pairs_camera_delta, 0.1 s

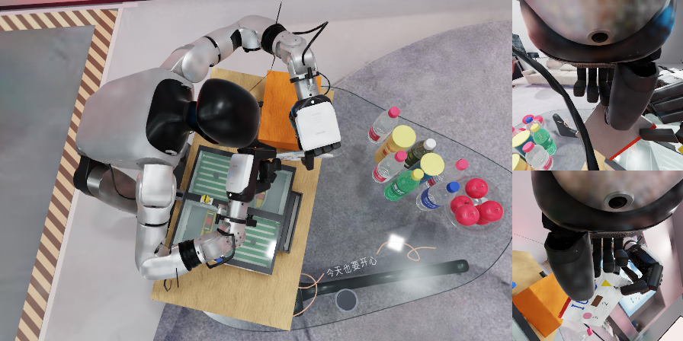R 48 -38 1092, 73 -29 62, -26 -96 -14, 8, tips 6 102 211, -9 154 198, -14 78 131, -32 79 122, -51 87 115. L 117 -42 1050, -37 37 85, -17 -93 33, 17, tips -58 -103 196, -70 -162 185, -50 -79 119, -66 -79 108, -83 -83 96. Camera 1457, 0 -27 -96

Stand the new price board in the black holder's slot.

R: position x=+0 y=+0 z=+0 rotation rx=+0.1 ry=+0.1 rz=-0.1 grip=-8 thumb thumb_x=+0 thumb_y=+0 thumb_z=+0 little little_x=+0 little_y=+0 little_z=+0 | L: position x=+0 y=+0 z=+1 rotation rx=+0.0 ry=-0.4 rz=+0.2 grip=+32 thumb thumb_x=+2 thumb_y=+12 thumb_z=-2 index index_x=-1 index_y=-15 index_z=+0
